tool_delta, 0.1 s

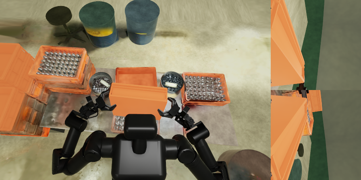R 176 895 300, -75 1 66, 66 10 75, 107. L -144 894 336, 88 1 48, 48 -9 -87, 107. Camera 1315, 0 92 40, 100 0 0

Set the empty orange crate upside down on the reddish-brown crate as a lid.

R507518520503494507500 L506483523496495492500
